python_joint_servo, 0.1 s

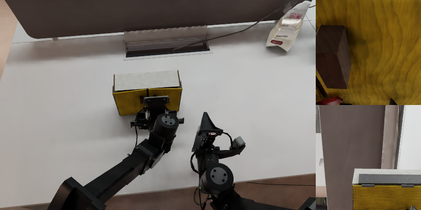R joints 33 108 37 71 37 90, 431 -145 146, 100 -7 -2, -2 1 -100, 87. L joints -38 137 95 13 -37 -15, 539 -12 60, 91 1 -41, 0 -100 -3, 58. Camera 155 7 756, 50 -3 -87, -8 -100 0
right.servo_j([0.575, 1.878, 0.648, 1.246, 0.652, 1.576])
right.gripper.move(0.087)
left.servo_j([-0.658, 2.390, 1.664, 0.233, -0.644, -0.258])
left.gripper.move(0.058)

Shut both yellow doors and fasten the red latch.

right.gripper.move(0.088)
left.servo_j([-0.667, 2.417, 1.675, 0.234, -0.644, -0.267])
